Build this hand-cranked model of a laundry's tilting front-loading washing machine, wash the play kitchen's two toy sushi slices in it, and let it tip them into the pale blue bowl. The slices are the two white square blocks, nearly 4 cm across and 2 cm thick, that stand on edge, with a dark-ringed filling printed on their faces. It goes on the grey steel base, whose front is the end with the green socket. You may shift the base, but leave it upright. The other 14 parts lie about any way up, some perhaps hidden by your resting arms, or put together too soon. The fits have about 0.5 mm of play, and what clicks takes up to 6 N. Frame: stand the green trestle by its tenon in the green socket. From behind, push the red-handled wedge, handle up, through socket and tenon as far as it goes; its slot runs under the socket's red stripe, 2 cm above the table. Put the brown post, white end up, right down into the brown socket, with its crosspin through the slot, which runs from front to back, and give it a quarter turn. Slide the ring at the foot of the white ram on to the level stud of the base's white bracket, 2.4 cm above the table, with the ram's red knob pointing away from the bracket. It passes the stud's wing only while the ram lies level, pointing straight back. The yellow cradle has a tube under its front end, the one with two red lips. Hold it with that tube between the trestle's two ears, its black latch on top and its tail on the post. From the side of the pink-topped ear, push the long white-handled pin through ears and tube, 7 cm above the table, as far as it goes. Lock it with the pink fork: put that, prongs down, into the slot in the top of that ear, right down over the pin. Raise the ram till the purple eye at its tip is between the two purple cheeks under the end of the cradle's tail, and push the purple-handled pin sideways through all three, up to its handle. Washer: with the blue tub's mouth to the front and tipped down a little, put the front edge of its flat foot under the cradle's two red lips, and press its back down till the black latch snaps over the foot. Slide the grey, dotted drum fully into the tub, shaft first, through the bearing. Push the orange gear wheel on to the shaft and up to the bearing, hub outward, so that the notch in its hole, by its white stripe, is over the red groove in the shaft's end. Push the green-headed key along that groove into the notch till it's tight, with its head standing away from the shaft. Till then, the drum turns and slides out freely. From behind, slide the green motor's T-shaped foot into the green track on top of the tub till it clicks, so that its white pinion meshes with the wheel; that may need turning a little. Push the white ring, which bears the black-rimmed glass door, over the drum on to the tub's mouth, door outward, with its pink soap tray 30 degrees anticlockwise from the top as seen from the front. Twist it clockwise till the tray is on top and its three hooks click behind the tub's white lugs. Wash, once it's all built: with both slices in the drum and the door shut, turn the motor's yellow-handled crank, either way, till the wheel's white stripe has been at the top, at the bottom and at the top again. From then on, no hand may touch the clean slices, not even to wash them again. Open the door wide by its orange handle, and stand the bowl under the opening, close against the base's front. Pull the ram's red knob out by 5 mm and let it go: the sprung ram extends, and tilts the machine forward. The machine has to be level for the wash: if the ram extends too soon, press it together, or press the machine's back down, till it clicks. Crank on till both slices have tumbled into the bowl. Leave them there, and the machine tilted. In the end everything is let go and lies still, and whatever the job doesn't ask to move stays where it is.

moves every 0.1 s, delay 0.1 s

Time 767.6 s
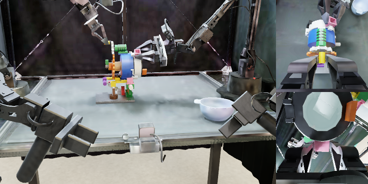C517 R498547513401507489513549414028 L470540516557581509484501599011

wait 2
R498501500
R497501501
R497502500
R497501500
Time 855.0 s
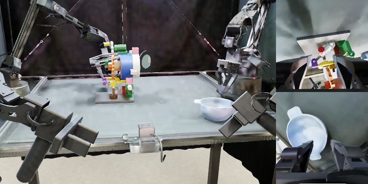C517 R577576475486597481560523577037 L469579534521570431402517487044

R503506504503500498500
R504507504502500498500
R504507504502501498500
R504507504502501497500
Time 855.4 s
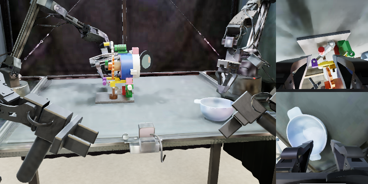C517 R576576475486597482560523577037 L469579534521570431402517487044

R504507504502501498500
R504507504502500498500
R504507504502500497500
R504507505503500498500
R504507504503500498500
R504507504502500498500
R504507504502500497500
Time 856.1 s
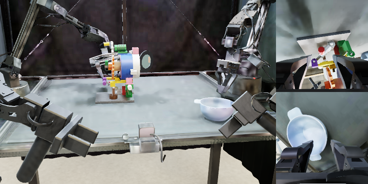C517 R576576475486597482560523577037 L469579534521570431402517487044

R504507504502500497500
R505507504502500497500
R504507504503500498500
R504507504502500498500
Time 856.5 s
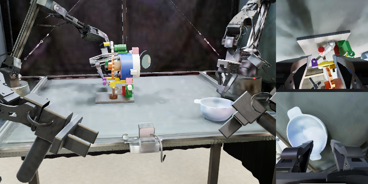C517 R577576475486597482560523577037 L469579534521570431402517487044

R506514506503500497500
R508522508504500496500
R508520507504500496500
R507519505503500497500
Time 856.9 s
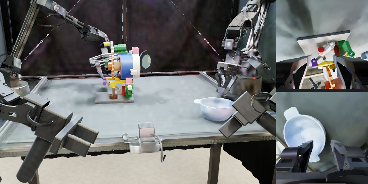C517 R577578476487598483560522577037 L469579534521570431402517487044

R506519505502500497500
R505520504
R505519504
R505516504
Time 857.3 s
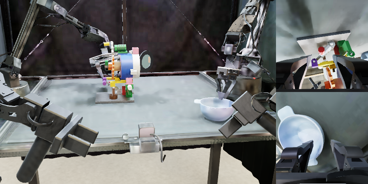C517 R577582476487598483561522577037 L469579534521570431402517487044

R505515504
R504515503
R504514503
R505513504502500498500
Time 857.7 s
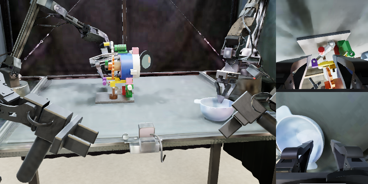C517 R577586475487598483561522576037 L469579534521570431402517487044

R505510504
R504507504501500499500
R505506505
R506507505
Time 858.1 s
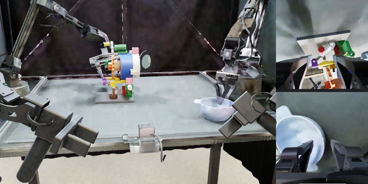C517 R576586475486597482561523576037 L469579534521570431402517487044

R506506505503499498500
R505506505503500498500
R505506505502500498500
R505506505
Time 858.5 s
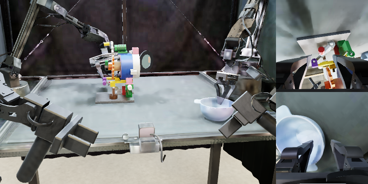C517 R576586475486597482560523577037 L469579534521570431402517487044

R505506504
R505507505502500498500
R505506505502500498500
R505506505502500498500
R505506505502500498500
R505506505502500498500
R506507506503500497500
R505506505503500498500
R504506504
R504505503
R504505503
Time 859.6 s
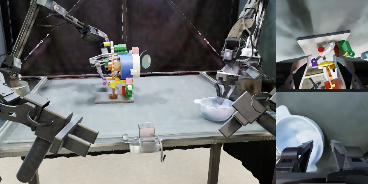C517 R577587475486598483560522577037 L469579534521570431402517487044

R504505503
R504505504
R504505504
R504505504
R504505504
R503504503
R503504503
R502502501
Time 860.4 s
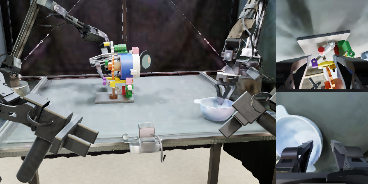C517 R577587476487598483561521577037 L469579534521570431402517487044

R502502501
R502502501
R501502501
R501502501
R501501501
R501501501
R501501501
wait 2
R501501501
hold
R498498499500500499463
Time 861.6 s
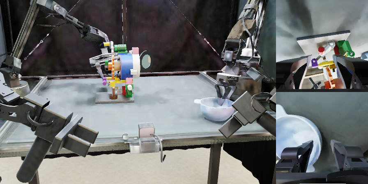C517 R578588476488598484561520577037 L469579534521570431402517487044

R496496497500500500463
R495495496499500500477
R493494495
R494495495
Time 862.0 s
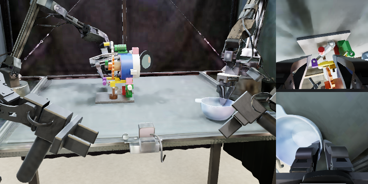C517 R578588476489598485561519577004 L469579534521570431402517487044

R495496497
R495496498
R495496498
R495496497
R496497497
R496497497
R495496497
R496496497
R495496497
R496496497
R495496497
R496497497
R496497497
R496496497
R496496497
R495496497
R495497497
R494483497
R493470496498501502497
R484470508498507502497
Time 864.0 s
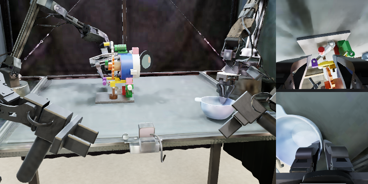C517 R578585476489598485561519577004 L469579534521570431402517487044

R476478520499513501497
R478487517499511501497
R477493519500512501497
R475497522500514500497
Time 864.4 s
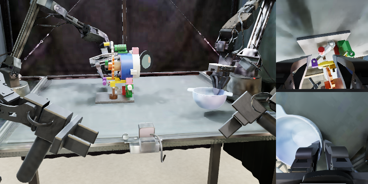C517 R573580482488598487569518570004 L469579534521570431402517487044

R476497520500513501497
R475497522499514501497
R473496524499515501497
R475496522499513501497
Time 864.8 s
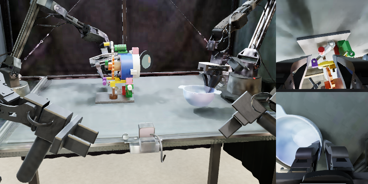C517 R566580490487599489580517558004 L469579534521570431402517487044

R474496523500514501497
R472496525500515501497
R475496522500513501497
R474496524500513502497
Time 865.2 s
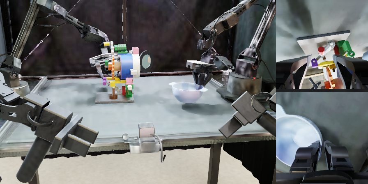C517 R559581498487599492589515543004 L469579534521570431402517487044

R471496526500514502497
R477496521500511502497
R477496521500511502497
R475496522500511502497
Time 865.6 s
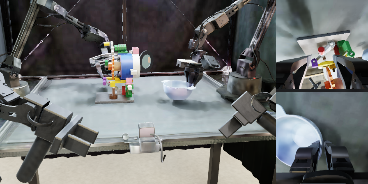C517 R552581506486599495595515529004 L469579534521570431402517487044

R471496526500510502497
R471497525500508502497
R472498521500504502497
R473498518500502503497
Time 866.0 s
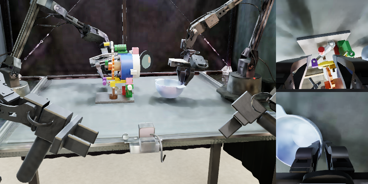C517 R545582513487599497597514520004 L469579534521570431402517487044

R480496512500501503497
R483496511
R483496510
R484495510
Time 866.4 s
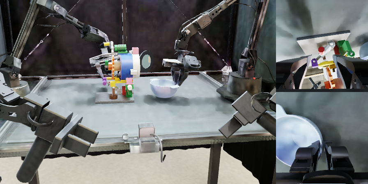C517 R540583517487599497597514520004 L469579534521570431402517487044

R485494509500501503497
R486495509
R486495508
R486494509500501503497
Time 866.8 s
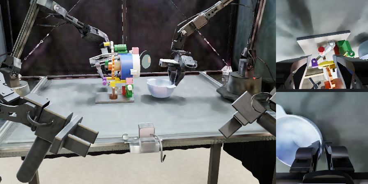C517 R537584519487599497597514519004 L469579534521570431402517487044

R487495509
R488494508
R489494507
R491494505
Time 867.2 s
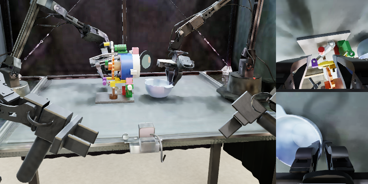C517 R535584521487599497597514519004 L469579534521570431402517487044

R492494504
R492493503500500503497
R493493504
R493493504
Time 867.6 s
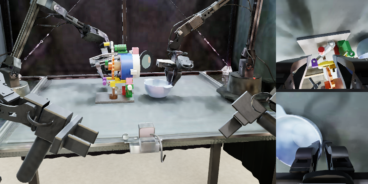C517 R534584521487599497597514519004 L469579534521570431402517487044

R493493503
R493493503
R494493503
R494493503
R494493503
R494493503
R493493503
R494493503
R494493503
R494493503
R485494505500502502497
R477494506500503502497
R473494506500503501497
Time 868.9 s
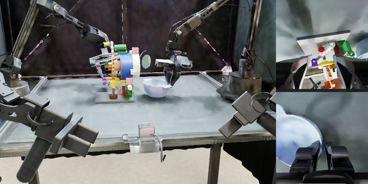C517 R532584521487599497597514519004 L469579534521570431402517487044

R475495507500504501497
R482494505500503502497
R484495505500503502497
R484496505500502502497
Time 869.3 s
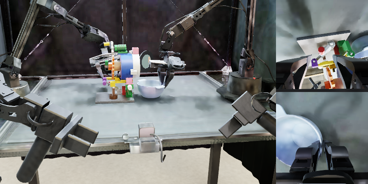C517 R527585522488599497598512517004 L469579534521570431402517487044

R487496505
R492497504
R495499505500502502497
R495498504
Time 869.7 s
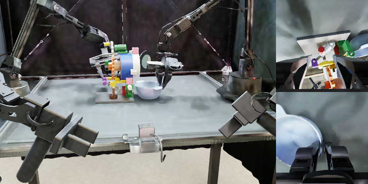C517 R525587522489599497598511516004 L469579534521570431402517487044

R495498504
R496499504
R496499504
R497500504
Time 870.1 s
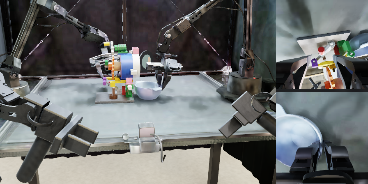C517 R524588522489599497598512516004 L469579534521570431402517487044

R497499503
R497498503
R497498503
R497497504
R497497504
R497497504
R497497504
R497497503
R497497504
R497498504
R497497503
R497497503
R496497503
R497497504
R496496503
R497497503
R498497502500501501521
R499497500500500500521
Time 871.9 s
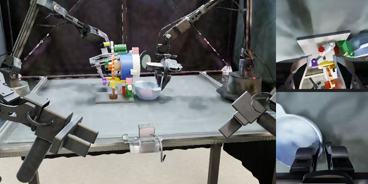C517 R524588522488599497598512516006 L469579534521570431402517487044

R499497501500500500515 L501503495
R498497501 L501506492
R497482502 L501509488
R498468502500500503500 L502510487
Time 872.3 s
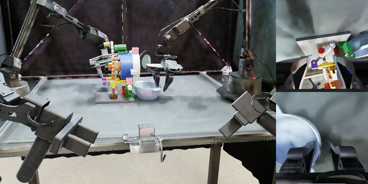C517 R525589522490599497598510516023 L469581533521570432402517486044

R507459504500501504500 L502511487
R516458505501501503500 L502512487
R513471505 L500509491
R518477506 L500506492
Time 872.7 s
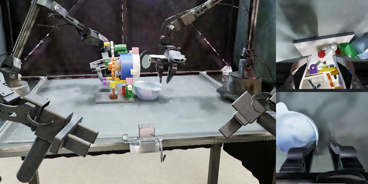C517 R528579522490599497598511517023 L470584530522570432402517486044

R519478506 L500505493
R520478507 L500505493
R517481506 L500505494
R515484506 L500504494
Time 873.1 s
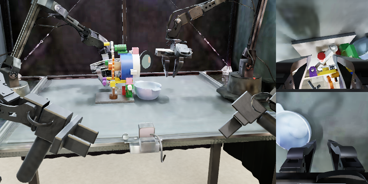C517 R535572523490599497598511515023 L470585529522570432402517486044

R512486505 L499504495
R510489505 L499504495
R508490504 L499503496
R507491504 L499503496
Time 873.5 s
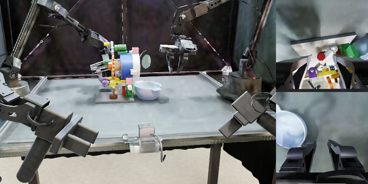C517 R539569524489599497598511515023 L471586528522570432402517486044

R507491504 L499503496
R506492504 L499503496
R503494503 L499502496
R501495503 L499501497
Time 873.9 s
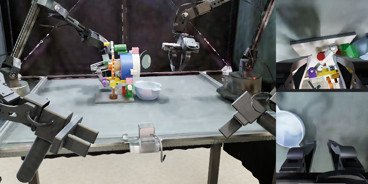C517 R541567524489599497598511515023 L471586528522570432402517486044

R500497503 L500501497
R500497503 L499501498
R500497503 L499501498
R500497503 L499501498
R500496503 L499501498
R500497502 L499501498
R499498501 L499501498
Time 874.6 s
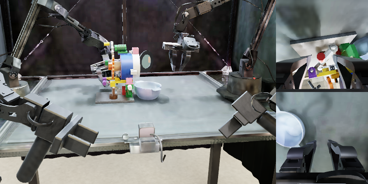C517 R541567525489599497598511515023 L471586528522570432402517487044

hold
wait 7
L500501501501499500460
L500501500501500500460
L501500500501500500470
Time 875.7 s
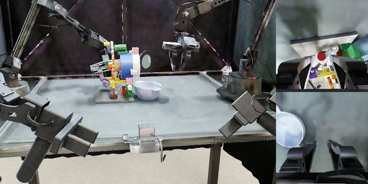C517 R541567525489599497598512515023 L470586527521570432402517487021

L501499500500500500490
L500499500500500500490
L500499501501500500490
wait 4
L501500503
L501501504
L500501506
L500501507
L500500509
L500500510
L500500510
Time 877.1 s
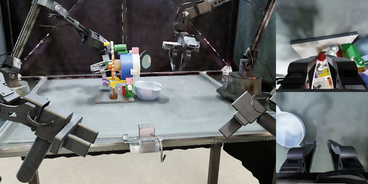C517 R541567525488599497598512515023 L471586527521570432402516487011

L500499509
L500500509
L500499509
L500500509
L500499509
L500499509
L500499509
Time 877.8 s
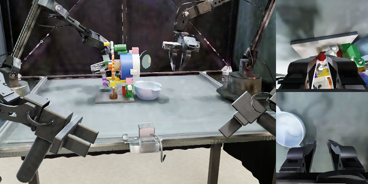C517 R541567525488599497598512515023 L471586527520570431402516488011

L499499508
L500500507
L500500506
L500500503
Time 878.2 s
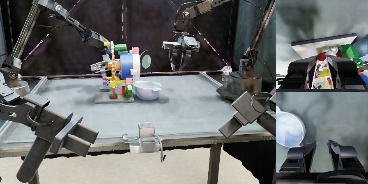C517 R541567525488599497598512515023 L470586529520570432402516488011

L500500503
L500500503
L499500503
L500500503
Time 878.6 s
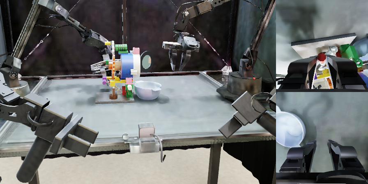C517 R541567525488599497598512515023 L471586529520570432402517488011

L500500503
L500500503
L499500503
L499501502
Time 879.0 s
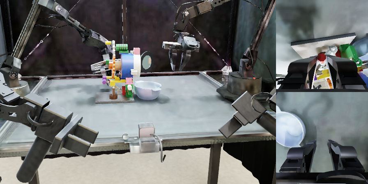C517 R541567525488599497598512515023 L471586529521570432402517488011

L499501502
L499500502
L499500502
L499500503
L499501502500499500540
L499500503500499500540
L499500501500499500539
L501500497500501500519
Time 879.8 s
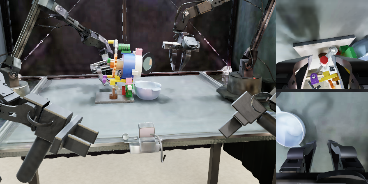C517 R541567525488599497598512515023 L470586531522570432402517486046

L503501494499502500506
L502500494
L502501494
L503501494
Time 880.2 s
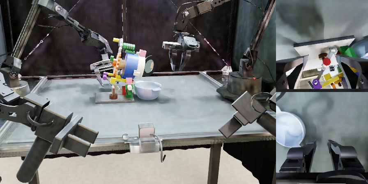C517 R541567525488599497598512515023 L470586531522570432402517486058

L503501494
L502501494
L502501493
L502501493
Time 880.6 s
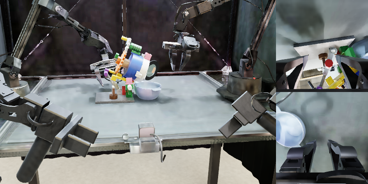C517 R541567525488599497598512515023 L470586531522570432402517486058

L502501493
L502501493
L502501493
L502501494
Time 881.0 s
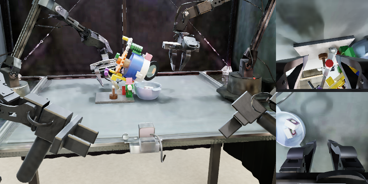C517 R541567525488599497598512515023 L470586531522570432402517486058

L502501495
L501501496
L500500498
hold
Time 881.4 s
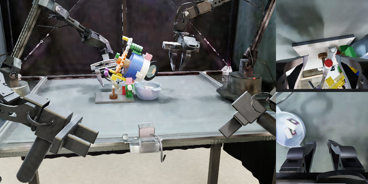C517 R541567525488599497598512515023 L470586530521570432402517487058

hold
L498494509
L496488519
L493473519505503497500
L491461516510505494500
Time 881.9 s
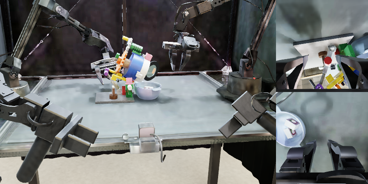C517 R541567525488599497598512515023 L470584532520570431402517489058

L492455504513509491500
L494454494514511490500
L493458488514512490500
L493460483514512491500
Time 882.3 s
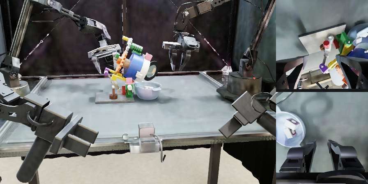C517 R541567525488599497598512515023 L467571534520577439404526501058

L494463484514512491500
L495465486514512491500
L498469489514513491500
L501471491515513490500
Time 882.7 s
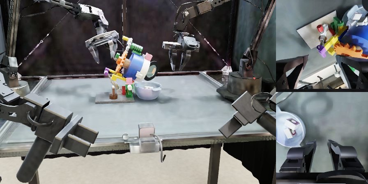C517 R541567525488599497598512515023 L465558528520584449408535520058

L503475492515513490500
L505476494515513490500
L505478495514512491500
L507478495514512491500
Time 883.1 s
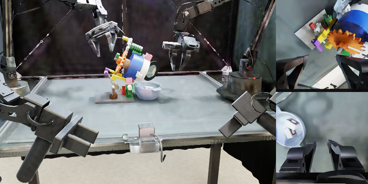C517 R541567525488599497598512515023 L466550525522589461418539542058

L508477496515513490500
L508476497515513490500
L508476497515513490500
L508475497515513490500
